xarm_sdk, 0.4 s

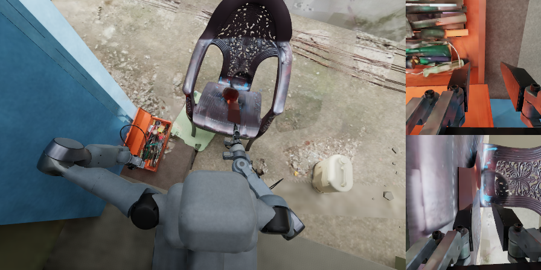R 484 -154 61, 94 4 -34, 34 2 94, 22. L 221 463 -49, -2 0 -100, -97 22 3, 33. Camera 55 28 1239, 29 2 -96, 5 -100 0
right.set_servo_cartesian([484.1, -153.7, 61.3, 109.9, 0.1, 92.7])
right.set_gripper_position(184)
left.set_servo_cartesian([220.6, 462.8, -49.4, 178.6, -0.1, -102.9])
left.set_gripper_position(277)

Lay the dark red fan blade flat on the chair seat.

right.set_servo_cartesian([470.3, -155.5, 67.6, 110.4, 0.2, 92.6])
right.set_gripper_position(188)
left.set_gripper_position(285)
